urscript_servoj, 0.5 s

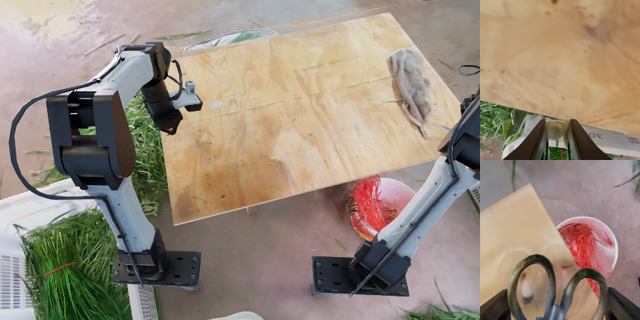R joints -37 142 129 -73 17 64, 367 -578 537, -12 -27 -96, -97 22 6, 65. L joints 1 110 86 -67 0 56, 353 243 568, -2 0 -100, -82 -57 1, 17. Camera -87 3 1220, 47 6 -88, 4 -100 -4
servoj([-0.6480, 2.4804, 2.2477, -1.2691, 0.2901, 1.1237]) # right
rq_move(86) # right
servoj([0.0109, 1.9128, 1.4929, -1.1661, -0.0010, 0.9691]) # left
rq_move(212) # left

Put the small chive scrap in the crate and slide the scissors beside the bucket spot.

servoj([-0.6434, 2.4505, 2.2901, -1.2738, 0.3129, 1.1095]) # right
rq_move(89) # right
servoj([0.0122, 1.9208, 1.4916, -1.1605, -0.0025, 0.9703]) # left
rq_move(215) # left
